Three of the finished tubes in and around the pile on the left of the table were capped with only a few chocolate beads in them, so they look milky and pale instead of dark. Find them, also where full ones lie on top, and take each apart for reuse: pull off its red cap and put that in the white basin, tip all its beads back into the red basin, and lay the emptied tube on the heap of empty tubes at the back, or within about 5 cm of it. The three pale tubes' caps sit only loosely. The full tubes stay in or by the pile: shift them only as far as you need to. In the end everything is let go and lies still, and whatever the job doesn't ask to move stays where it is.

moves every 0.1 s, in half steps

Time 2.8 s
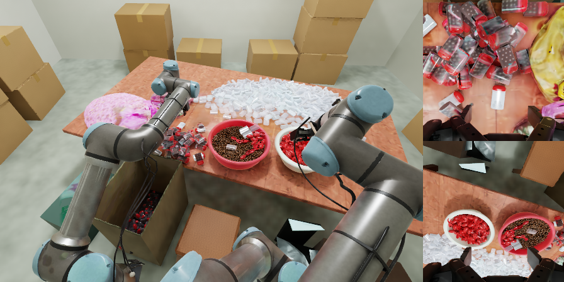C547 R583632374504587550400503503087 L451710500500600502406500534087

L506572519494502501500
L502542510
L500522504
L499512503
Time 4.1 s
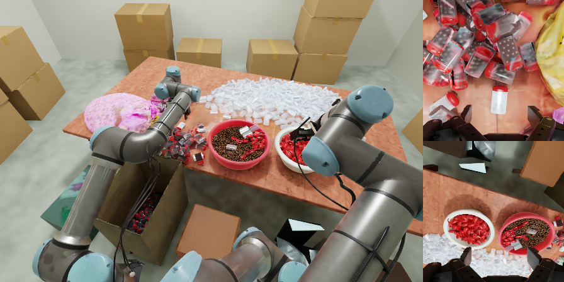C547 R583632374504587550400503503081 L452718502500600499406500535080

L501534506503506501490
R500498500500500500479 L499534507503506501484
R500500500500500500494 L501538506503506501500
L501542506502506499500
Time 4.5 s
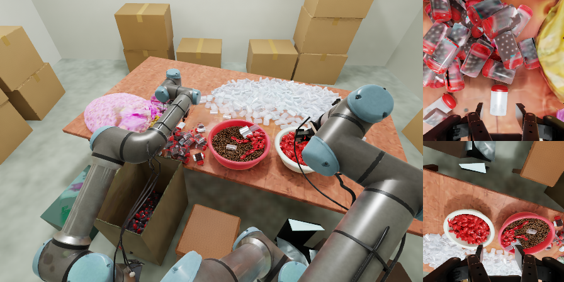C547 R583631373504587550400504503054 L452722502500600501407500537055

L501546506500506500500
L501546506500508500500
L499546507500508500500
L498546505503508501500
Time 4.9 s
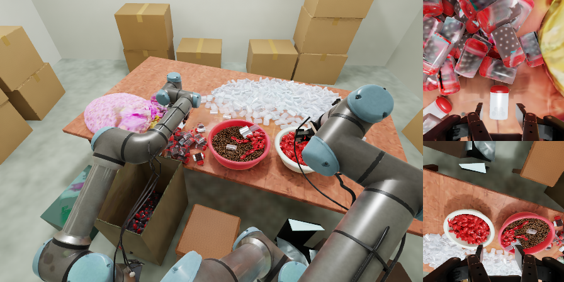C547 R583631373504587550400504503054 L452728503500600501408500540055

L498546505503508501500
L498546505
L500546504
L499544503
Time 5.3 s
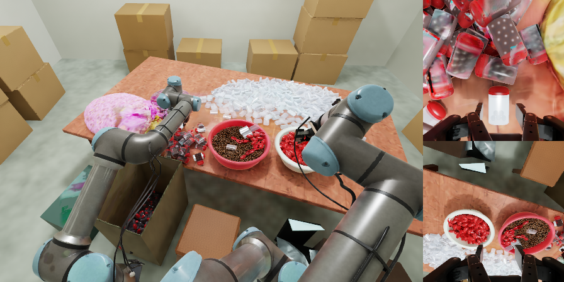C547 R583631373504587550400504503054 L452733504500600502410499543055

L501542502
L501536502
L500530500
L500522500500500500461
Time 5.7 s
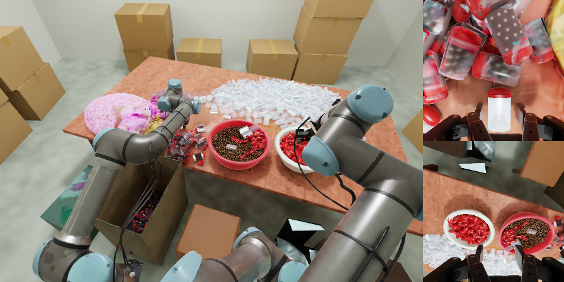C547 R583631374504587550400503503054 L452737504500600502410499543055

L500516500500500500461
L500510500500500500461
L500506500
L500504500500500500477
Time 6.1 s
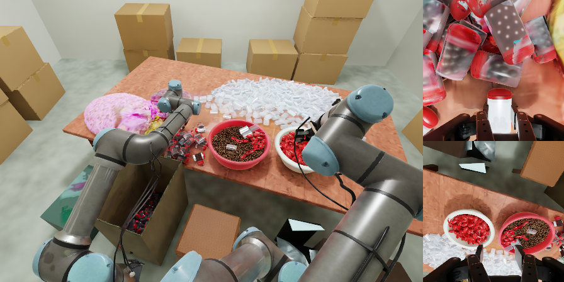C547 R583631374504587550400503503054 L452738504500600502410499543035

L500504500500500500481
L500504500500500500481
L500504500500500500481
L500500500
L499498498
L499490498
L499482498
L499470498
L499458498
L501448502
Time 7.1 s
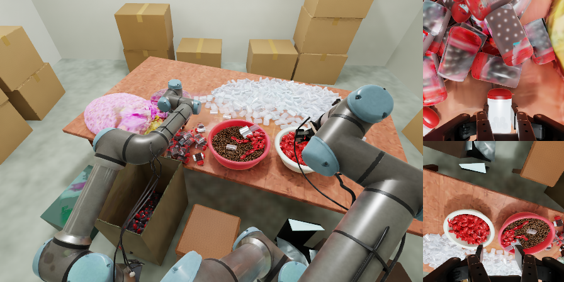C547 R583631374504587550400503503054 L451737504499600501410499543035

L501442502
L503440501501496497490
L503440501501494497490
L503440501500494496490
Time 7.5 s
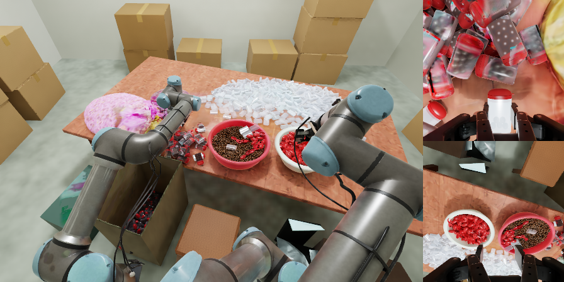C547 R583631373504587550400503503054 L452731504500600501409499542035

L501440502500492496490
L501440502502494495490
L501440502502492495490
L501440502502492495490
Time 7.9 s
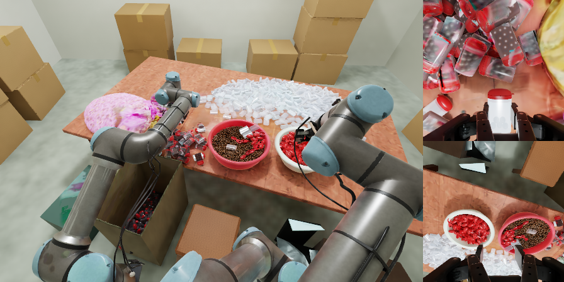C547 R583631373504587550400503503054 L452725504502600501408501539035

L501440502502492495490
L501440502502492495490
L500440500500494496490
L500450500
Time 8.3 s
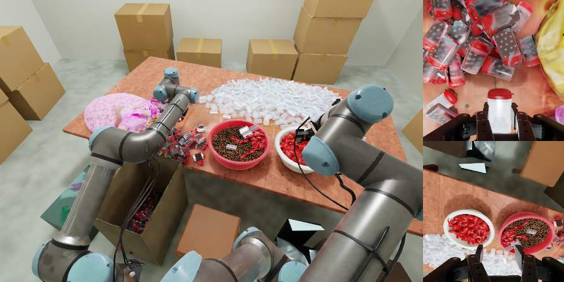C547 R583631373504587550400503503054 L452720504504600501407503537035

L500452500501496497490
L502456499501496497490
L502460499
L503458501503496497490
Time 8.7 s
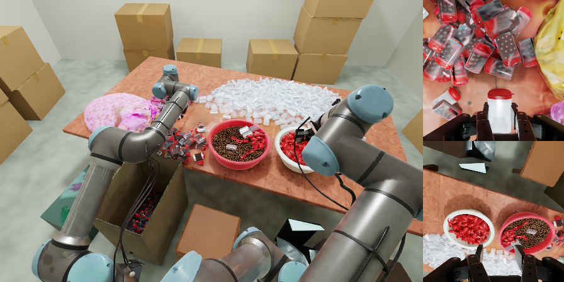C547 R583631373504587550400503503054 L452716504505600501407504535035

L501460502503496497490
L501460502501494497490
L500464500
L500466500
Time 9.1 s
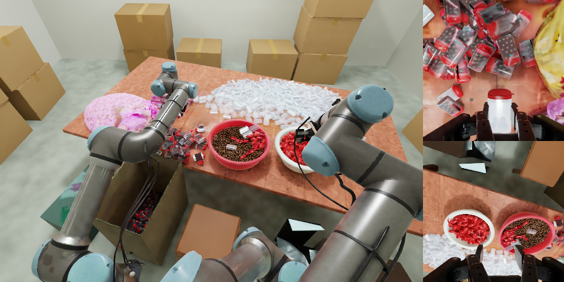C547 R583631373504587550400503503054 L452712504506600502406505534035

L500472500501496497490
L500476500
L500478500
L500476500
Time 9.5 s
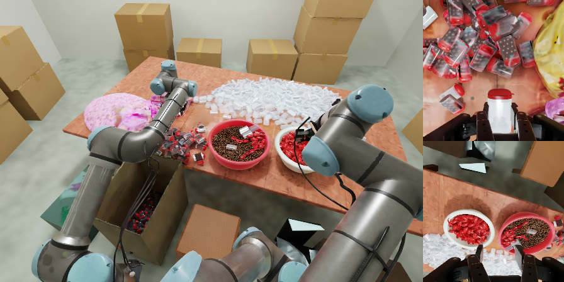C547 R583631373504587550400503503054 L452710504506600502406505533035

L500476500
L500476500
L500478500501498497490
L500478500
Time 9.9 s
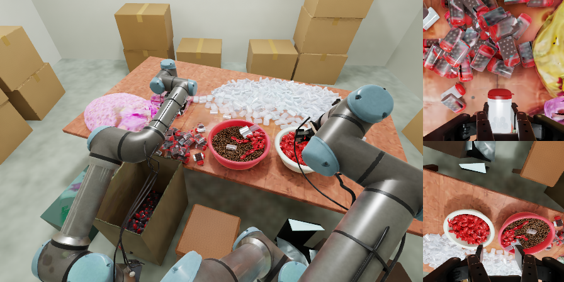C547 R583631373504587550400503503054 L452708504507600502406506532035

L501480502
L501480502
L501480502
L500484500
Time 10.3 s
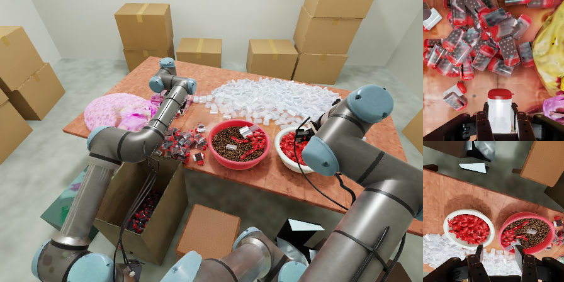C547 R583631373504587550400503503054 L452706504507600502405506532035

L500486500500498500490
L500488500
L500488500
L500488500
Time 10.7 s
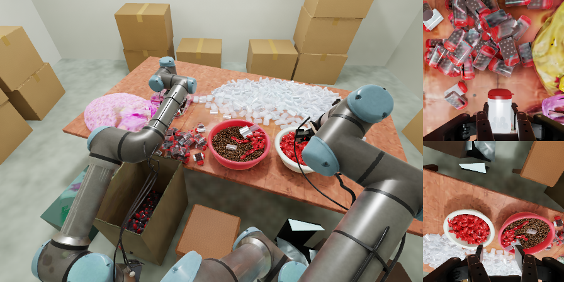C547 R583631373504587550400503503054 L452705504507600502405506531035

L500488500502498499490
L500490500
L500492500
L500488500
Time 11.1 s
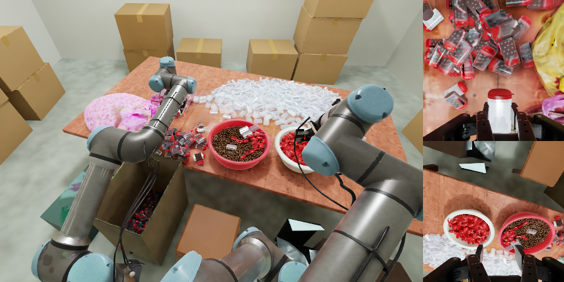C547 R583631373504587550400503503054 L452705504507600502405506531035

L500488500
L500490500
L500492500
L500496500
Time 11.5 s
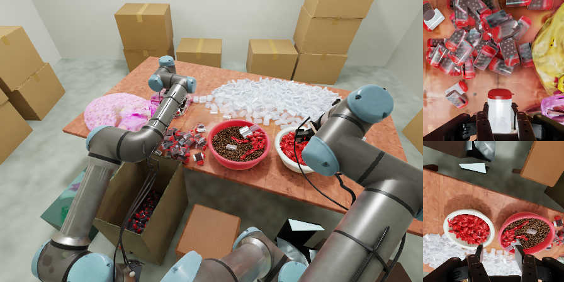C547 R583631373504587550400503503054 L452704504508600503405506531035

hold
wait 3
L505502498497498499490
L519504494497494497490
L543506488495488493490
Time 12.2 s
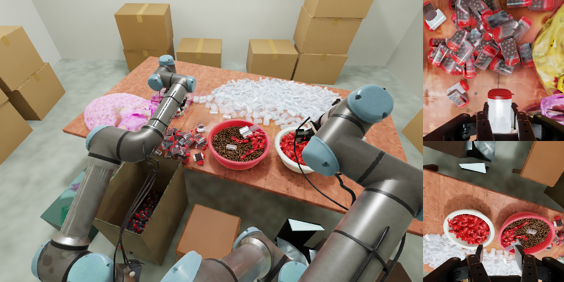C547 R583631373504587550400503503054 L452703504508600503405507530035

L571514477491480489490
L604514467488472483490
L631514455485464480490
L657512444481458476490
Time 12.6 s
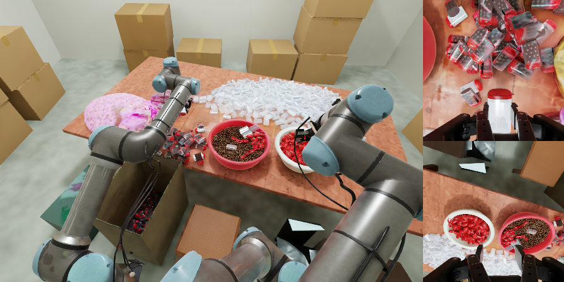C547 R583631373504587550400503503054 L463705500514599500403514519035

L678506433476452476490
L694504419471448474490
L706502407465444474490
L716498394458440475490
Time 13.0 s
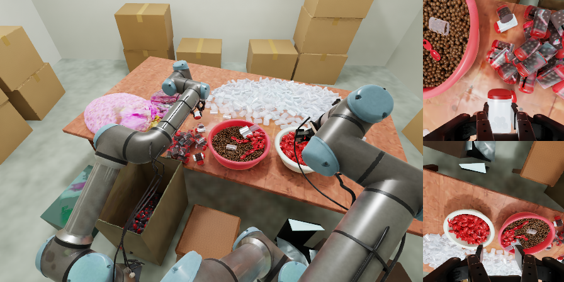C547 R583631373504587550400503503054 L485705491526596493403525495035

L720494384454438474490
L720490375448438477490
L717486367445438479490
L708482362440440483490
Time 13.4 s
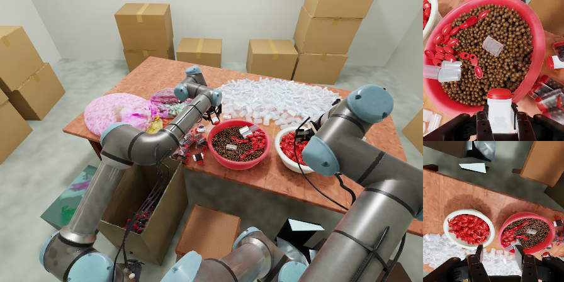C547 R583631373504587550400503503054 L511705477539590482412531465035

L698480358439442485490
L686476357437446491490
L672474361438450494490
L655474366439456496490
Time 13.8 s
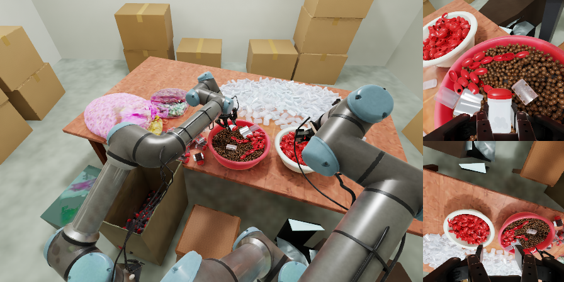C547 R583631373504587550400503503054 L534702460549582470425522438035

L637474374445462498490
L618476387450466500490
L599478402457472501490
L578482420464478503490
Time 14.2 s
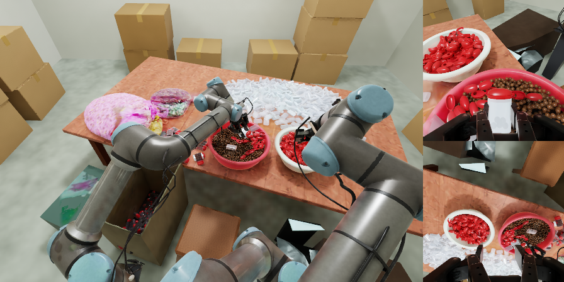C547 R583631374504587550400503503054 L549699447554574461435508424035

L557486440475486502490
L537490460483492501490
L523494477489496500490
L511496486
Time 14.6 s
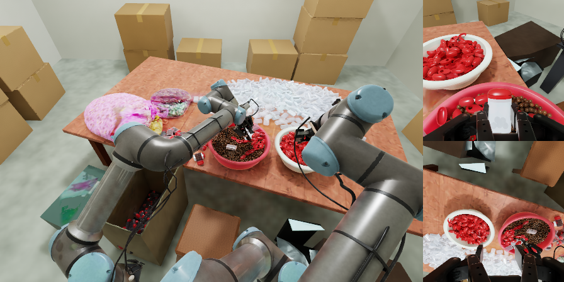C547 R583631374504587550400503503054 L554698441556571457439500421035

L508498492
L505500496
L503500497
hold
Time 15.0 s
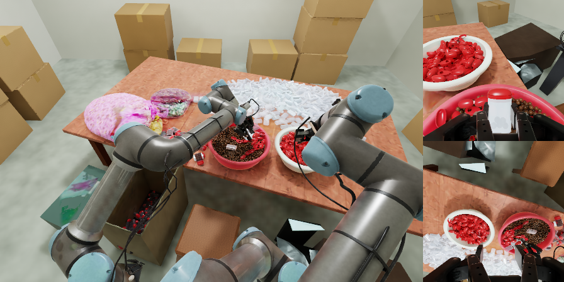C547 R583631374504587550400503503054 L555697441556571456439500421035

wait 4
R500504511500496500500
R503516540501484502500
R505536585502468505500
R502564634506450508500
R493596682509432511500
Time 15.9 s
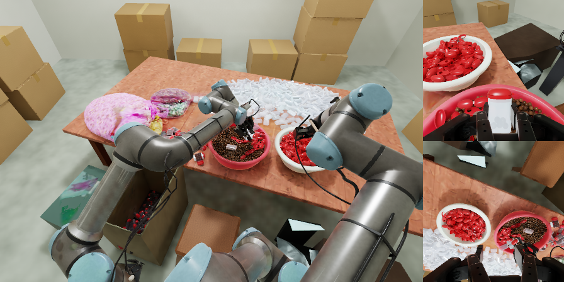C547 R583635382497586551400502491054 L555698441556570456439499421035

R477630716514418511500
R474612675511432510500
R456636683514426511500
R435658684517424514500
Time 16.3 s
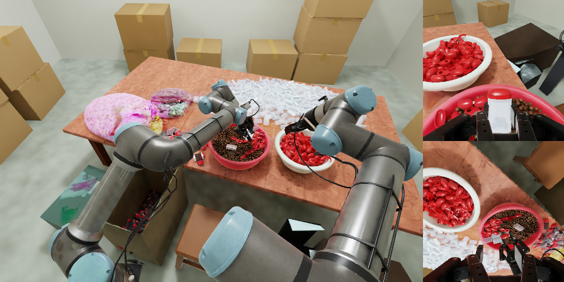C547 R581649406477583551408499461054 L555698441556571456439499421035

R444632645516438511500
R423654648519434513500
R409664636521436513500
R397674628522436514500
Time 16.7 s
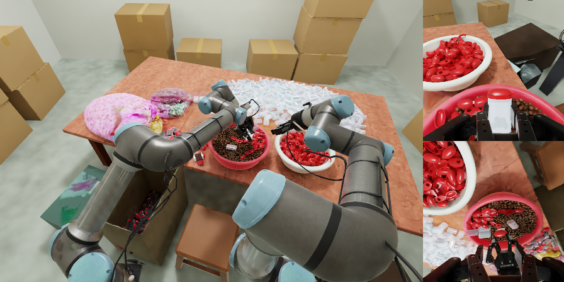C547 R572667424459577548422498437054 L555698441556571456439499421035

R399664608522442514500
R415632579516454512500
R441590550510470509500
R464554527506482504500
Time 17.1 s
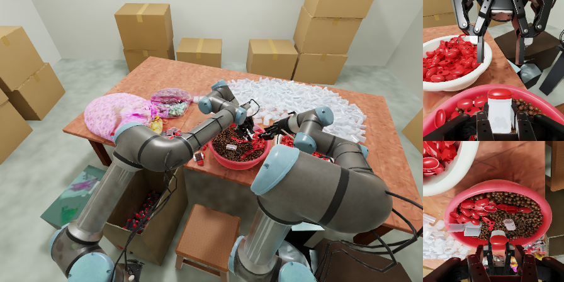C547 R562684435446572544437499423054 L555698441556571456439499421035

R480528513503490503500
R490514507
R495506504
R497502503
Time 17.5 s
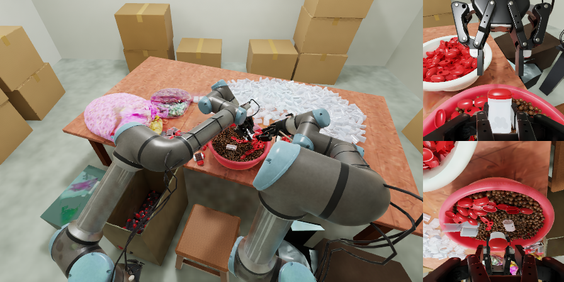C547 R561687436444571543439500421054 L555698441556571456439499421035

hold
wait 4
R495506502
R490514507
R483522512
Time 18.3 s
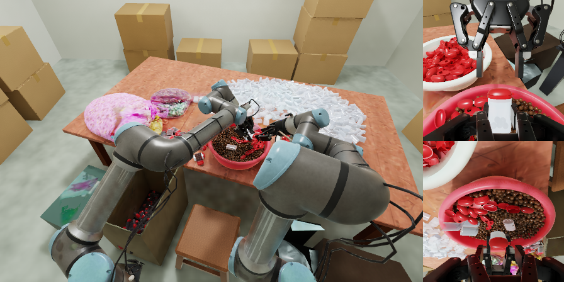C547 R560687437444571543439500420054 L555698441556571456439499421035

R480528513
R480528513
R481528513
R485524511
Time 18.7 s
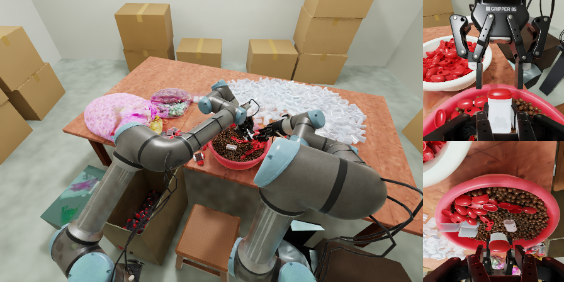C547 R558690439444571543439500420054 L555698441556571456439499421035

R488520507
R492514506500502500461
R493510503500502500461
R496508502500500500461
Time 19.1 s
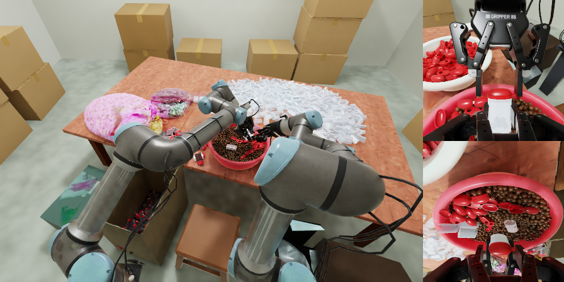C547 R556691440444570543439500421048 L555698441556571456439499421035

R497506499
R499506498497500499474
R500504500497500499479
R500504500497500499479
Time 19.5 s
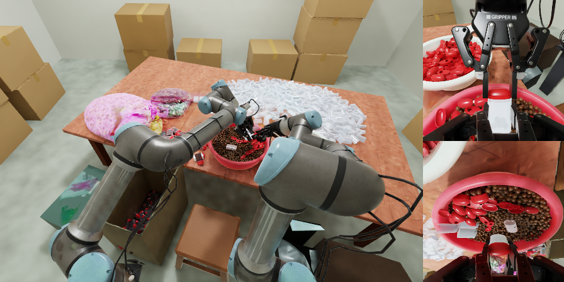C547 R556692440444571543439500421036 L554698441556571456439500421035

R500504500500500500479
R503502497
R505500496
R508494492
R511490491
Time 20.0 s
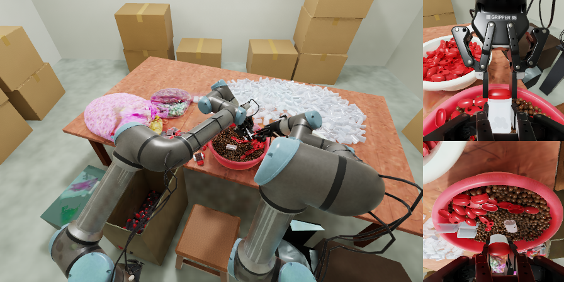C547 R556691440444570543439500420036 L554698441556571456439499421035

R516484486
R520480485
R521476484
R521474484
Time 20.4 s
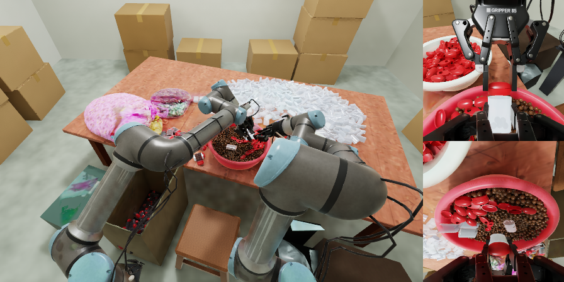C547 R558689438444571543439500421036 L555698441556570456439499421035

R521472484
R521472484
R517478488
R511484491
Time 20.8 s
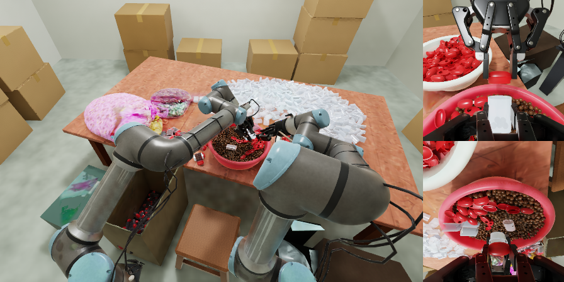C547 R560687436444571543439500421036 L555698441556571456439499421035

R507490495
R503494497
R504496498
hold
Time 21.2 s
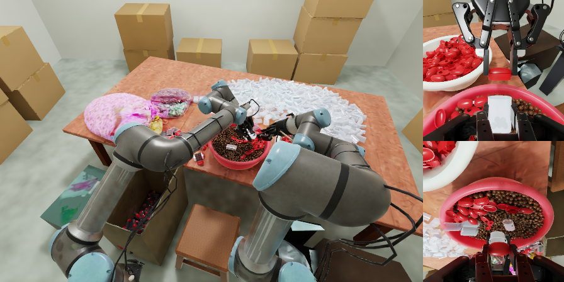C547 R561686436444571543439500421036 L555698441556571456439499421035

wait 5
R522510506
R584532513497500499490
R667566518
R749598515
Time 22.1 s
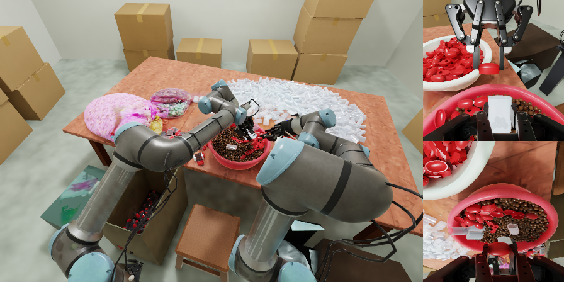C547 R570688437444571543439500421036 L555698441556571456439499421035

R718586509
R747600494
R740600479
R687580479
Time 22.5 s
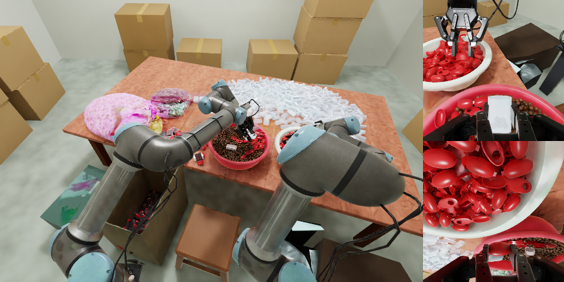C547 R599700438444571543439500421036 L555698441556571456439499421035

R653566476
R597544481
R558528488
R530518493
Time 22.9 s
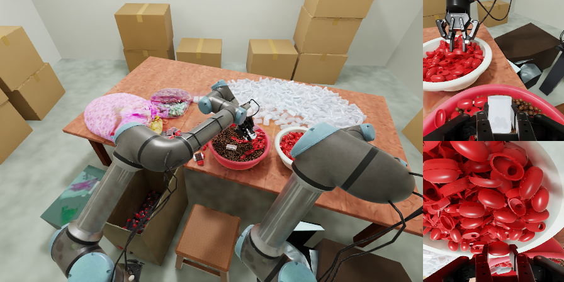C547 R614705435444571543439500421036 L555698441556571456439499421035

R514510496
R505506498
R500504500
R496500502
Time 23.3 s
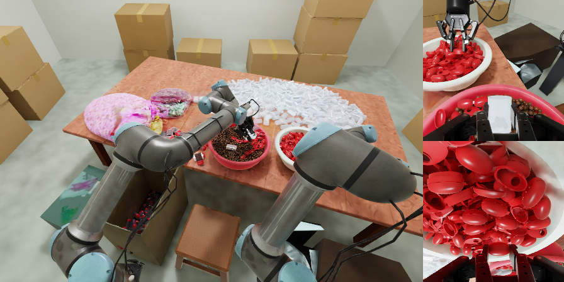C547 R616707435444571542439500421036 L555698441556571456439499421035

R495498502
R495498502
R495498502
R496498502
hold
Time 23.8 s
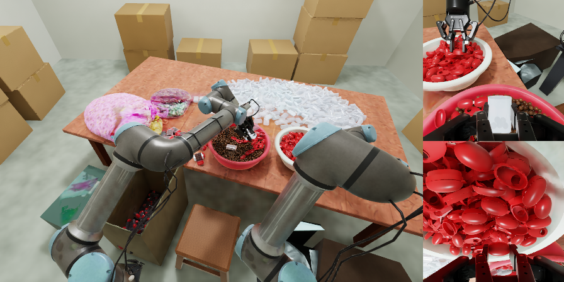C547 R615707435444571542439499421036 L555698441556571456439499421035

hold
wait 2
R499500498503500501518 L500510500510510493490
R500502500503500501518 L500522500518522486490
R502502499503500501518 L500532500528532479490
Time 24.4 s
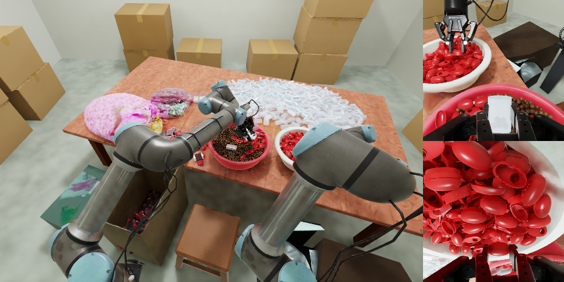C547 R615707435444571543439500421037 L555699441556571457436504423035

R502502499500500500518 L500538500533540475490
R502502499500500500516 L500544500534544474490
L500546500536546473490
L499550498536546473490
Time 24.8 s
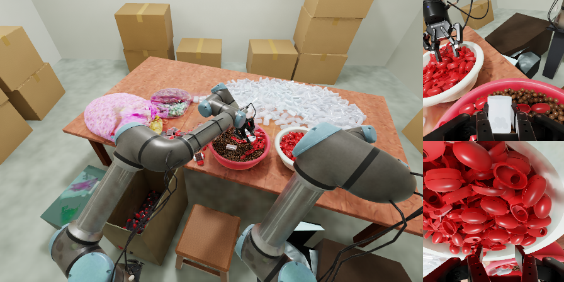C547 R615707435444571543439500421054 L555702441556571457425522437035

L499552498536546473490
R500500500 L499550498536546473490
R500498500 L499548498534544474490
L499540498528536479490
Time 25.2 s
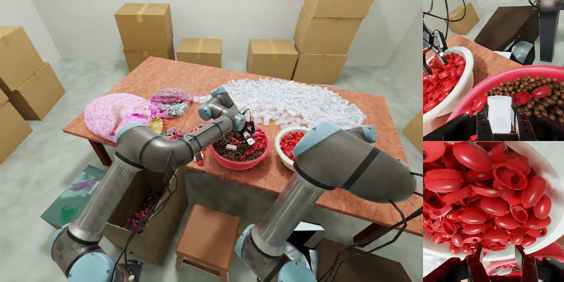C547 R615707435444571543439500421054 L555707441556571457419539457035

L499532498536546473490
R500496500 L499522498544558465490
R500494500 L499516498559578454490
R500494500 L499512498572592444490
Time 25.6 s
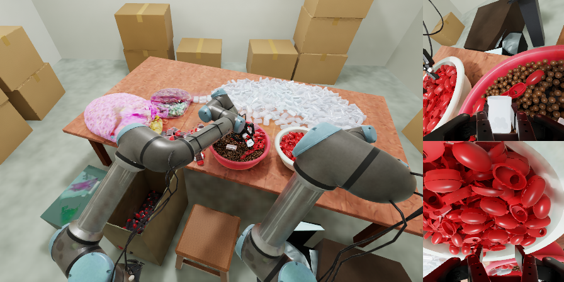C547 R615707435444571543439500421054 L555710441556571457418556485035

R500494500 L502508499580604439490
R502494499 L500506500587610433490
R503494501 L500506500588612433490
R503496501 L499506498590614432490
